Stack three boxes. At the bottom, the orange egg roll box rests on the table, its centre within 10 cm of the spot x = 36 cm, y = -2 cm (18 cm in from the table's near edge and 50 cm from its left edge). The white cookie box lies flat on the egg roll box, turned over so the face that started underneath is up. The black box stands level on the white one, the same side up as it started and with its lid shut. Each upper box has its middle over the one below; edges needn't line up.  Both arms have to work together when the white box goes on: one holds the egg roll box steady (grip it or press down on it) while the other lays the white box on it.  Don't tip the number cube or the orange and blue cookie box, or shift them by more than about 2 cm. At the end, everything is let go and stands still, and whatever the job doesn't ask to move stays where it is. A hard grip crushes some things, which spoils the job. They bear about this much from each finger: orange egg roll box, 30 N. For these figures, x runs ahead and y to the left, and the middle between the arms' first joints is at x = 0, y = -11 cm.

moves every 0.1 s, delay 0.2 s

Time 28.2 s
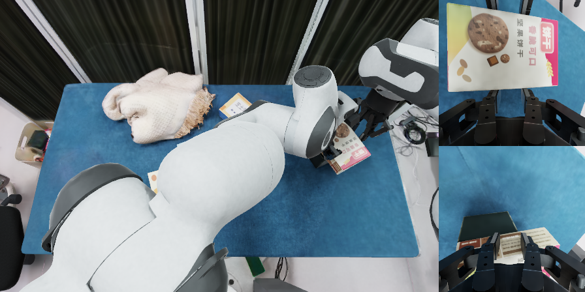C568 R601688333486593466542474413030e581571253 L574688319537592487543471414030e475580251

R487513501498499503500 L518514517505498499500
R487513501498499503500 L518514517505498499500
R487513501498499503500 L518514517505498499500
R487513501498499503500 L518514517505498499500
R495509501498499503500 L508511508505498499500
R503506501498499503500 L497509498505498499500
R509503504498499503500 L491506495505498499500
R513500508498499503500 L485502492504498499500
R515484511498500503500 L482485491503498500500
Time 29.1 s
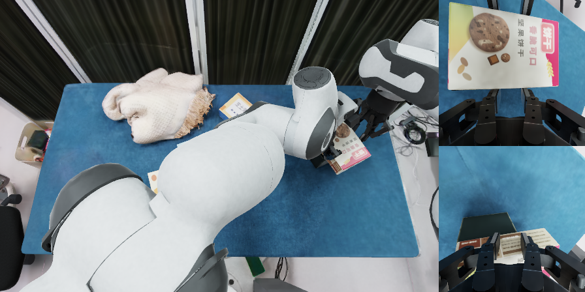C568 R602688332486593465543474414030e581571253 L574688319538592490543473414030e474578250

R516472513498500503500 L482469492
R516473515505499507500 L477460492502501499500
R515479515512498512500 L471459491502503500500
R510489510512499512500 L472472491501503500500
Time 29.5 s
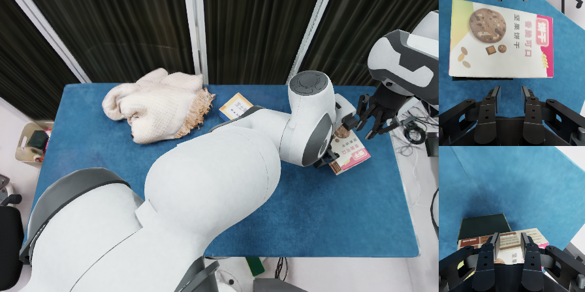C568 R606681334486593465543474414030e582571252 L570682317539592492543474413030e471573247

R506496505514499513500 L465492492501506501517
R501501502515499513500 L459509492502510501517
R496503499515499513500 L460518493502510501516
R494505494516499513500 L457521494502511501500
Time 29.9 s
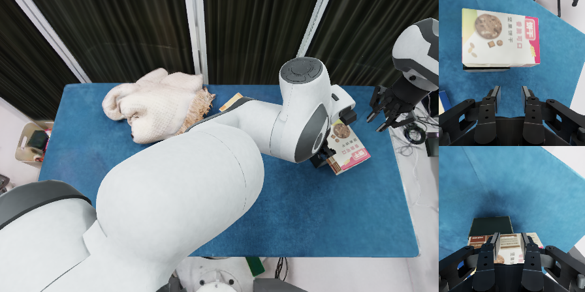C568 R611677337478595477547490412030e584569249 L562673315538592491537476410043e465566243

R493506492517499513500 L456520495503512501500
R493507491516499512500 L460516495503511500500
R494507489516499512540 L459515495504512500500
R494507489517499513540 L458515495504512500500
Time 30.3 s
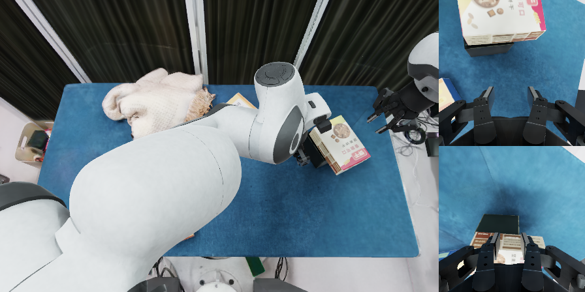C568 R611679335466594492549510413031e586566243 L547680314535593488523479405046e460564242

R494506491516500512540 L461514496504511500500
R495507491517500512540 L460514496504511500500
R495506492517500512529 L458514496504512500500
R496506493516500511516 L462513496504511500500
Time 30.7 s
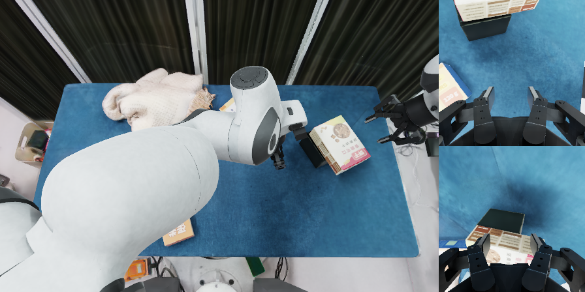C568 R610681331456589506548529417075e587563238 L535684313533593485510481402046e456562241

R497505493517500511500 L459512496505512500500
R497505494518500511500 L458511495505512501500
R497504495517500510500 L461509495505511501500
R498505494517500510500 L459508495505512501500
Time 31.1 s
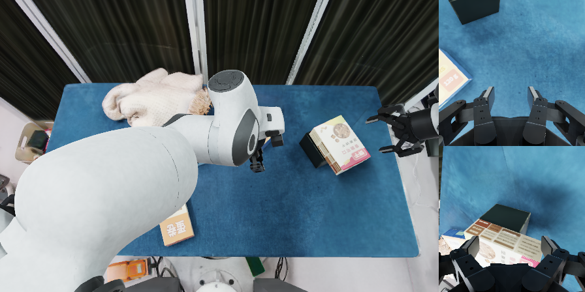C568 R609683328446582518545547424085e589563235 L522687312530594484496484401046e452560240

R498504494518500511500 L456507496505513501500
R498504496517500511500 L458506497505512501500
R498504496517500512500 L455505497505512502500
R499504497518500513500 L453505496505513502500
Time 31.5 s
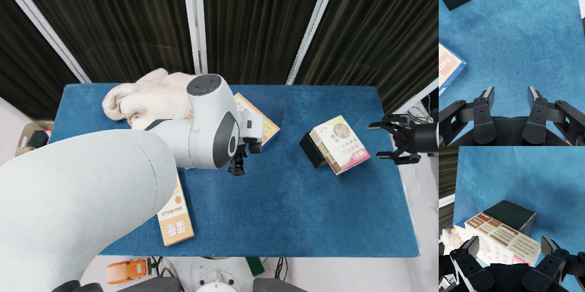C568 R609685325440575528542560432085e591563232 L512689310529594483485487402046e449558238

R499505499517500512500 L456504496505512502500
R501507499518500513500 L453504496505513503500
R502507500519500514500 L451505496505514503500
R502506502518500514500 L453505496505513504500
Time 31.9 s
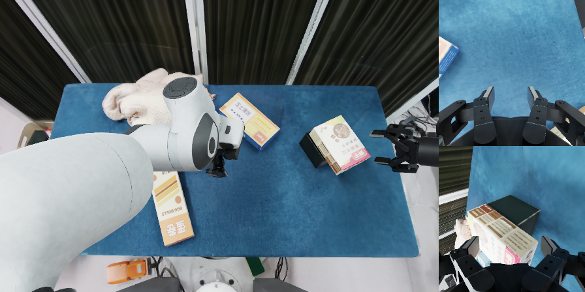C568 R608685321432563538537574444085e596564230 L498690309528595483471492405046e445556235

R504507502518500514500 L451505496505514504500
R504506502519501514500 L449505496505515504500
R505505505519501514500 L453504496505514504500
R507504505520501514500 L451504496505514505500
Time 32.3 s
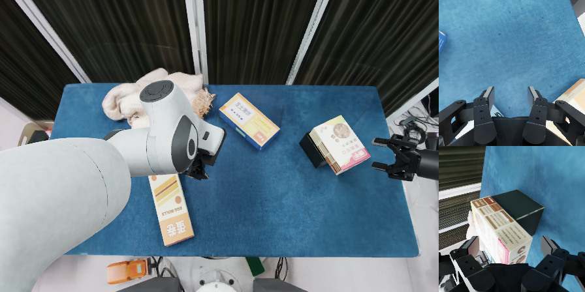C568 R608687317425549544529585456085e602567228 L485691308525595484459495409046e442554233

R509504506520501514500 L450504496505515505500
R510503507519502514500 L453504496504514504500
R511504508520502514500 L453504496504514504500
R512504508519502513500 L455504497504513504500
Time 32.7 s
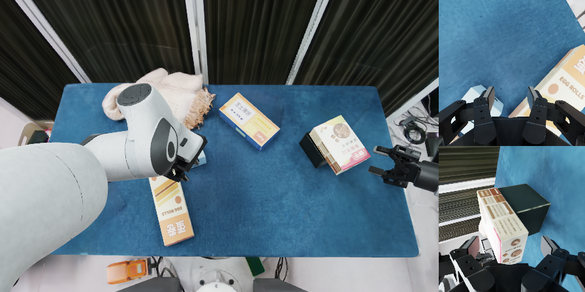C568 R607688313420536548522592468085e608572226 L474692306522596484448498415046e439553231

R512503509518502512500 L459503497504512504500
R512503510516503511500 L465503498504510504500
R512503509515503510500 L472507499503508504500
R512503509514503509500 L478510500503506505500
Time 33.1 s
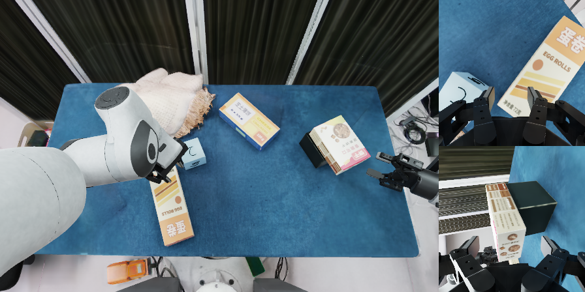C568 R608689311417522551513597481085e615578225 L463693305521597484439500421046e437553229

R512502508513503508500 L483512501503505505500
R512502508511503508500 L485513503503505504500
R512502507510502507500 L486514504503504504500
R512503507510502507500 L486514505503504504500
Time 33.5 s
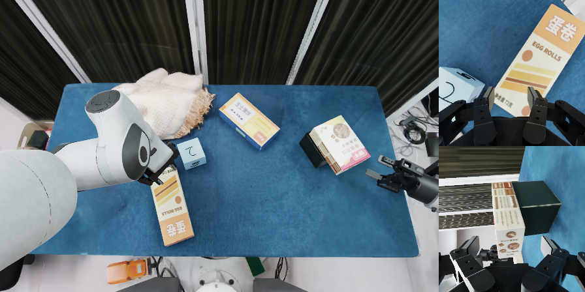C568 R608690310416512552508599489085e619583224 L459694304519597484436500423046e436552229

R512504506510502506500 L486516506503503504500
R512504505510502506500 L486517506502503504500
R511504505508502505500 L488515506502503504500
R511504506507502504500 L490514507501503504500
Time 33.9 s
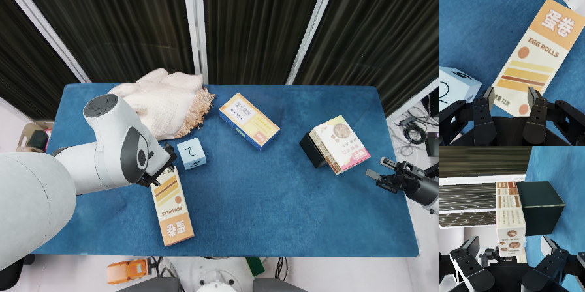C568 R608690310415506553504600494085e622586223 L457695303519597485434501425046e436552229

R510504507506502503500 L492513508501502504500
R510503507505501503500 L492512508501502504500
R509502507505501503500 L492512508501502504500
R508503506504501503500 L492512508501502504500
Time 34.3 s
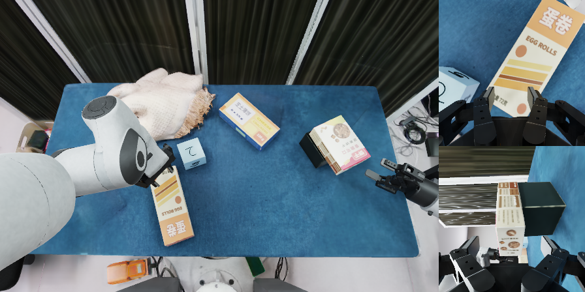C568 R609690310416504553502600496085e623588223 L457696303519597485434501425046e436552229

R506504504503501502500 L494511507501501503500
R503503502 L497508506
L500504505
L502500505
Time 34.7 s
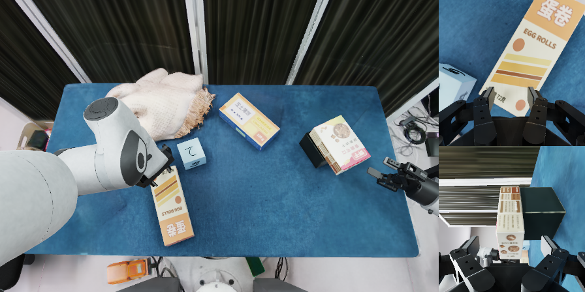C568 R611691311416500555500600500085e625591222 L454699304516598486432500427046e436553231

R498498500 L503498504
R498498499 L502497503
R498498499 L501498500
R499499498
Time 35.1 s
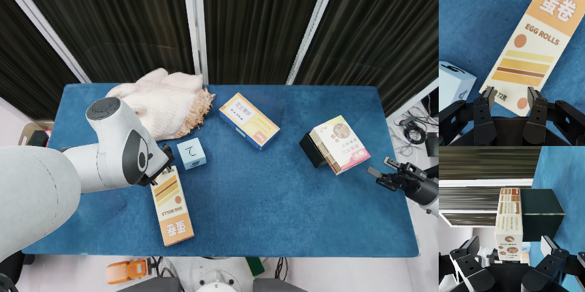C568 R611691312416499555499600501085e626592222 L455699305515598486432500426046e436554233

R499499498 L500499498
R499499498 L500499498
R499499498 L500499498
R499499498 L500499498
R499499498 L500499498
R498500498 L500499498
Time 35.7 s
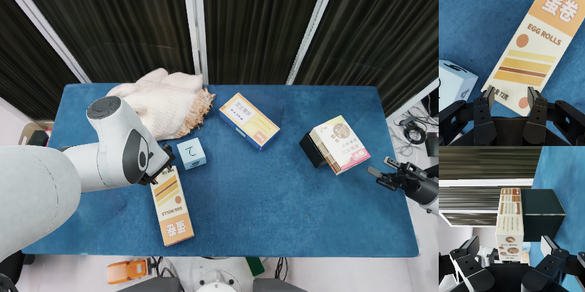C568 R612691312416499554500600501085e626592222 L455699305515598486433500426046e436554233

R498501498 L500499498
R497501498 L500499498
R498502499
R499501499
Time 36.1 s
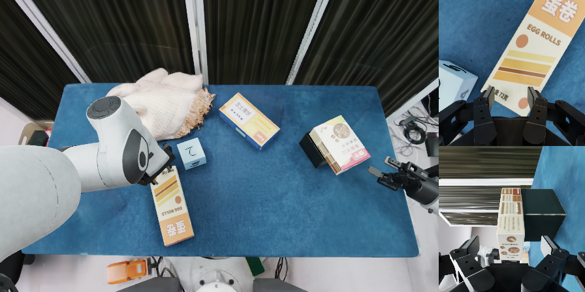C568 R611690311416500554500600501085e626591222 L455699305515598486433500426046e436554233

hold
hold
hold
hold
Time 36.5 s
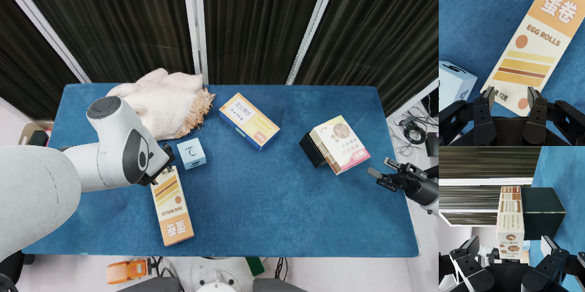C568 R611691311416500554500600500085e625591222 L455699305516598486433500426046e436554233

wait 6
R489500507500504500500 L500504499
R477500513500507500500 L501510498
R470499519501506500500 L500515499
R466497522502505500500 L500521499
R473496519502503500500 L500526500
R482496516503503499500 L501530502
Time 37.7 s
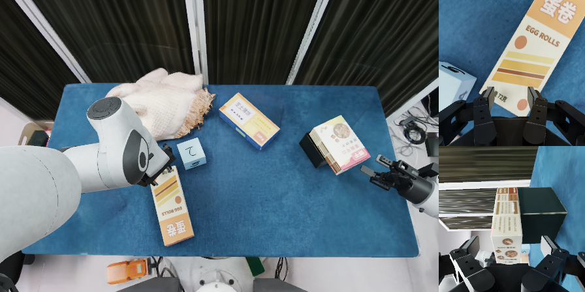C568 R603692315418501557499600497085e624589224 L455700304515598485433499426046e436554234

R492496511503503499460 L501526503
R499495507504503499460 L501521504
R502495505504504500460 L501515505
R502496505504504500460 L502511505
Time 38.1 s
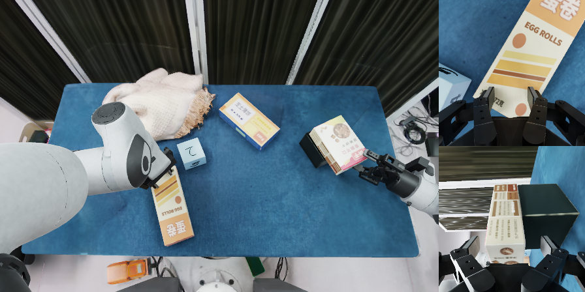C568 R599692317417502556500600496068e622588226 L455705303514598485433498426046e436555236

R502497505504504500460 L502511505
R500499505503503500460 L501511505
R500498504503503500460 L501510505
R501498503502502500460 L501510505
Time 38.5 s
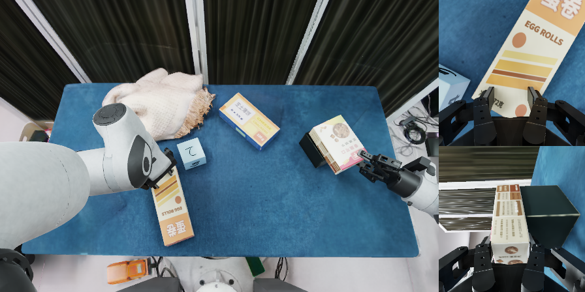C568 R599691318418502557500600498041e622587226 L455705303514598485433498426046e437555237

R501498503502501500460 L501510504
R501498502 L501510504
R502498501 L501510504
R502498501 L501510504
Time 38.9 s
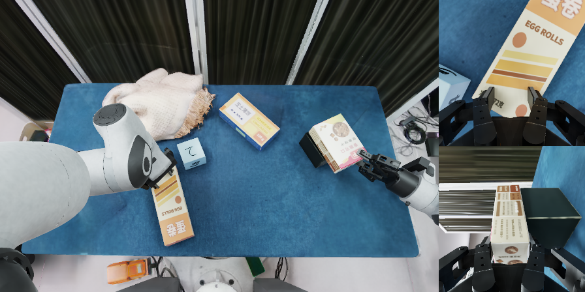C568 R599691318419501559501600499041e622587226 L455705303514598485433499426046e437555237

R502499500 L501510504
R503489499 L501510504
R504480498 L501510504
R503480498 L501510504
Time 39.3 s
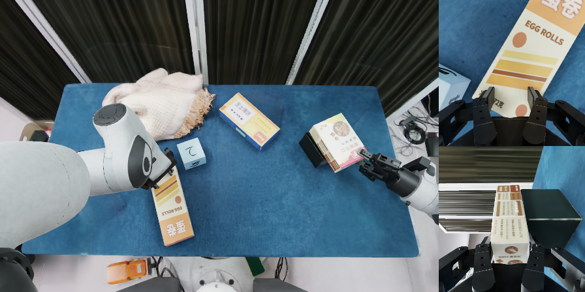C568 R600691319419501559501600500041e622587225 L455705304514598485433499426046e437555237

R502476497 L501510504
R499474496 L501510504
R497474496498499502490 L501510504
R497476496497499502490 L501510504
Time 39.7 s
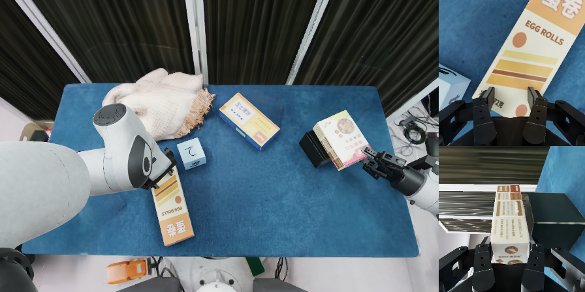C568 R601686319420500560502600502041e621585224 L455705304514598485433499426046e437555237

R497479495497499502490 L501510504
R497481495497499502490 L501510504
R498482496497499502490 L501510504
R498483496497499502490 L501510504
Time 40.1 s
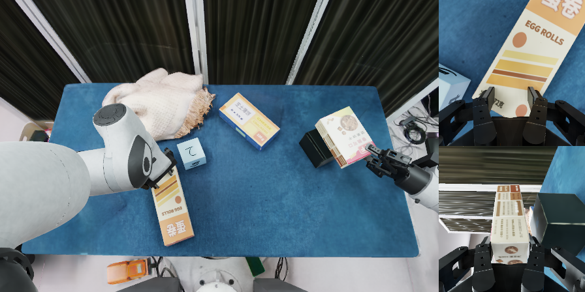C568 R601681319420500560502600502041e619581223 L455705304514598485433499426046e437555237

R498483497497499502490 L501510504
R498485497497499502490 L501510504
R498488497497499502490 L501510504
R498490496497499502490 L501510504
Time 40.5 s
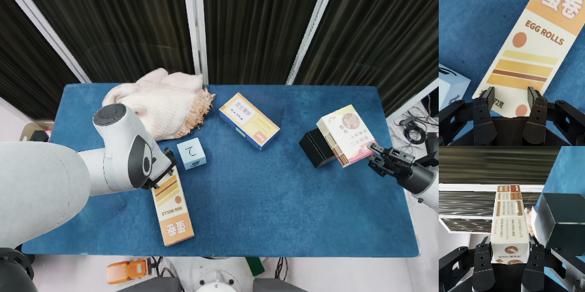C568 R601678319420500560502600502041e617580222 L455705304514598485433499426046e437555237

R498492496497499502490 L501510504
R498492497497499502490 L501510504
R498494497 L501510504
R499496498 L501510504
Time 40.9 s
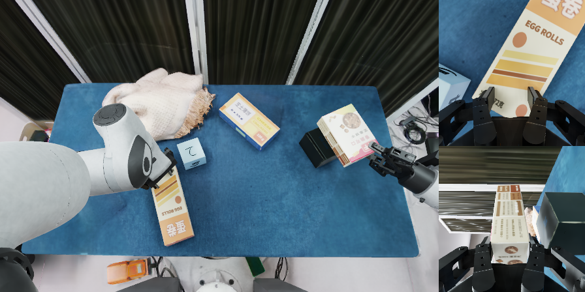C568 R601677318420500559501600501041e616578222 L455705304514598485433499426046e437555237

R499498499 L501510504
L501509504
L501510504
L501510504
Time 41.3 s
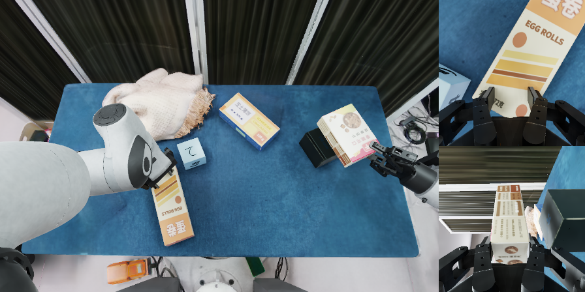C568 R600676318419501559500600499041e615577222 L455705304514598485433499426046e437555237

L501510504
L501509504
R489499497497498502490 L501510504
R478497494494497504490 L501509504
R464495491490495506490 L501509504
R455493489488494506490 L501509504
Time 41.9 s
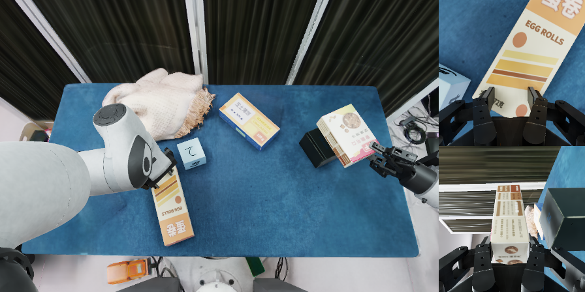C568 R599676317419500558498600497041e614576222 L455705304514598485433499426046e437555237

R451490488486493506490 L501509504
R450489488486493505490 L501509504
R450488487485493505490 L501509504
R452489487486494505490 L501510504
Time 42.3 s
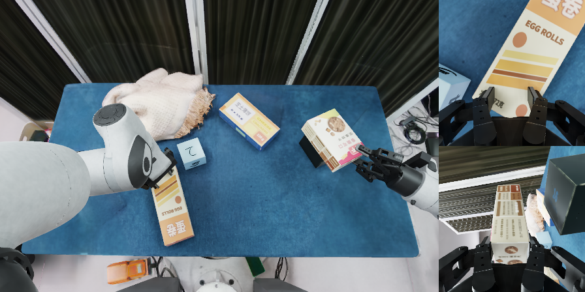C568 R586674314415499553490598485041e610572223 L455705304514598485433499426046e437555237

R452490486486494505490 L501509504
R452490486486494505490 L501509504
R452490486486493506490 L501510504
R466492491469495514490 L501510504
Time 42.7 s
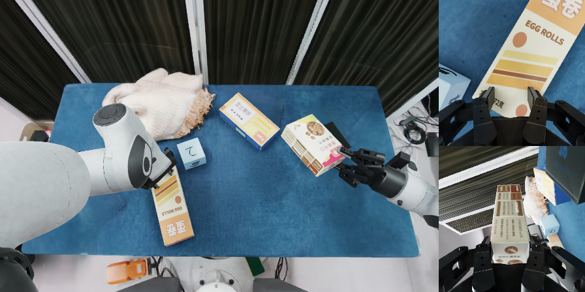C568 R570671309412500547483593468040e603567225 L455705304514598485433499426046e437555237

R481495495452497522490 L501509504
R493497499442499527490 L501509504
R499498500456500520490 L501509504
R500499500453500522490 L501509504
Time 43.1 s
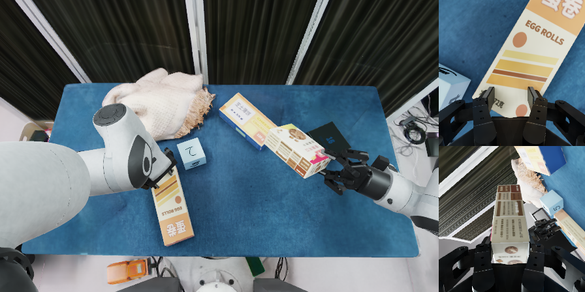C568 R563670307410501544469569435040e598564226 L455705304514598485433499426046e437555237

R499499500447500526490 L501509504
R498499501440500529490 L501509504
R498499501455500522490 L501509504
R498499501452500522490 L501509504
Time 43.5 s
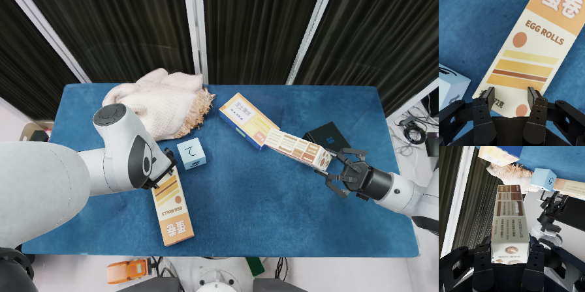C568 R563669307410501545456515411040e597563226 L455705304514598485433499426046e437555237

R499498501446500525490 L501509504
R484500497454498520490 L501509504
R469502493466496513490 L501509504
R457504489477495508490 L501509504
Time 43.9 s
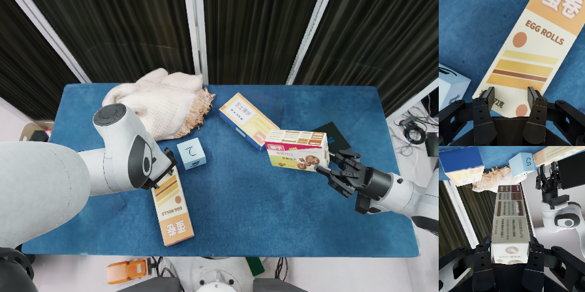C568 R562669307410501544460455420040e595563228 L455705304514598485433499426046e437555237

R451506487481494504490 L501509504
R450508486483494502490 L501509504
R452508486483494501490 L501509504
R452507487484493501490 L501509504
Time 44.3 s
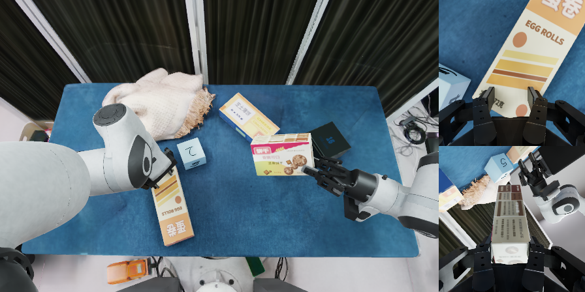C568 R548671303408501539469436429040e591561230 L455705304514598485433499426046e437555237

R452507487484493501490 L501510504
R453508487484493501490 L501510504
R453508487484493500490 L501509504
R453508487484494500490 L501509504
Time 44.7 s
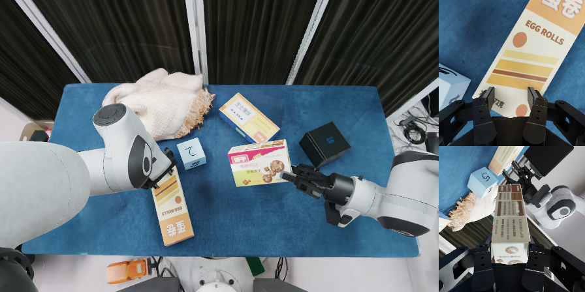C568 R536672300406503534475426438040e587560232 L455705304514598485433499426046e437555237

R453507487485494501490 L501509504
R453507487485493501490 L501509504
R452508486485493501490 L501509504
R453508487485493501490 L501509504
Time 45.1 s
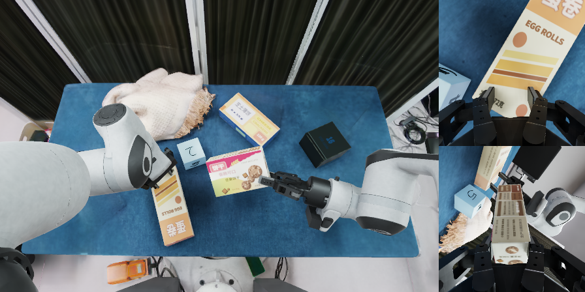C568 R522674296404504528482416450040e583560234 L455705304514598485433499426046e437555237

R452508487485493501490 L501509504
R452508487485493502490 L501509504
R452508488485493503490 L501509504
R452511489485493503490 L501509504
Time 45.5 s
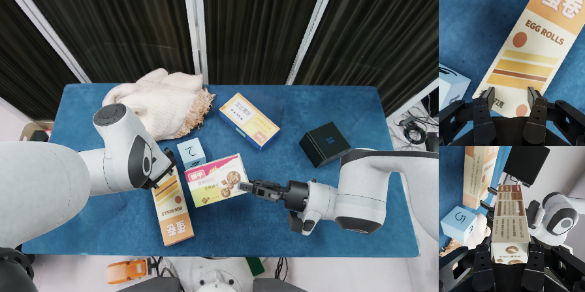C568 R508676292403506522486408463040e578560237 L455705304514598485433499426046e437555237

R451514489484493503490 L501509504
R451515490485493504490 L501509504
R451519491484494504490 L501509504
R452523494484494504490 L501510504
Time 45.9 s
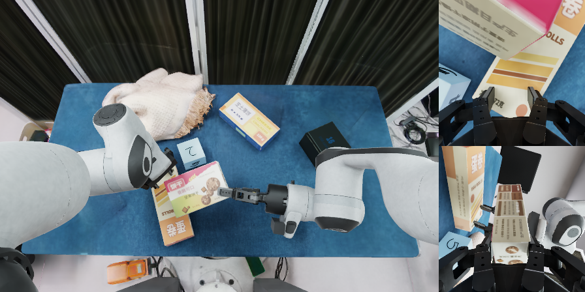C568 R494678286401507514490403479040e575561242 L455705304514598485433499426046e437555237

R453525497484494504490 L501509504
R458530500487495504490 L501509504
R465533503490496504490 L501509504
R472533505492497504490 L501509504
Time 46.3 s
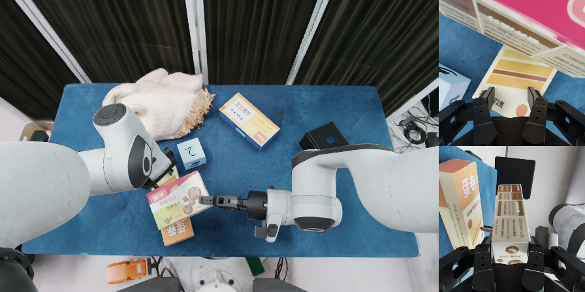C568 R484683282401508508492401493040e575566249 L455705304514598485433499426046e437555237

R478531507494498503490 L501510504
R484525507496499503490 L501510504
R488522507498499502490 L501510504
R490520507 L501509504
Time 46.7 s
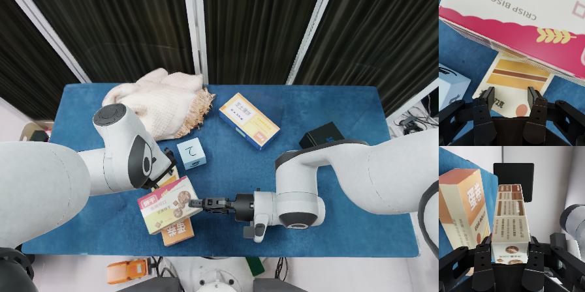C568 R479691281400507506493400500040e577574258 L455705304514598485433499426046e437555237

R492518506 L501509504
R492516505502498502490 L501509504
R492516504502497502490 L501509504
R492517503503497502490 L501509504
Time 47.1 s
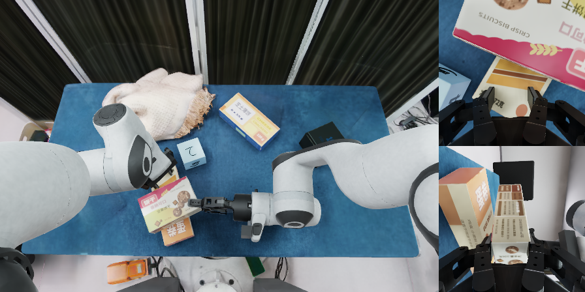C568 R478694282400507507494400503040e578578261 L455705304514598485433499426046e437555237

R492518502503497501490 L501509504
R492517501504497501490 L501509504
R492514501504496502490 L501510504
R492511501504496502490 L501510504
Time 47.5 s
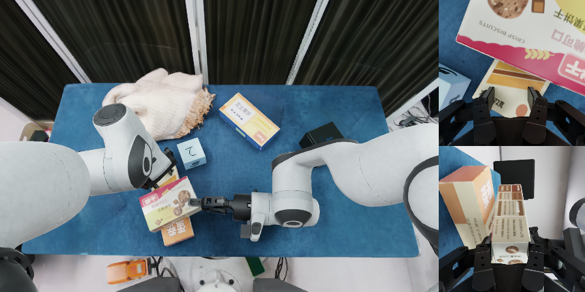C568 R478697283401507508493400504040e578580263 L455705304514598485433499426046e437555237

R492510501504496502490 L501510504
R493509501504496501490 L501509504
R493509500504496501490 L501509504
R494508500503497501490 L501509504
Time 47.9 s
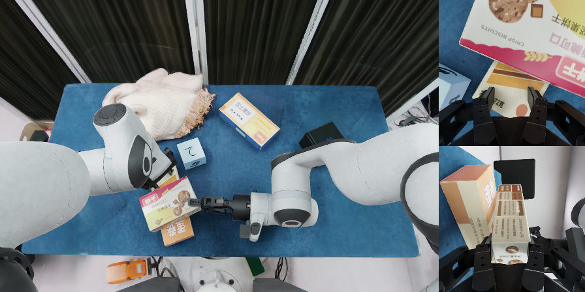C568 R478697283400506507494400503040e579582264 L455705304514598485433499426046e437555237

R495507499 L501509504
R497505499 L501509504
R499504498 L501509504
R501502498 L501509504
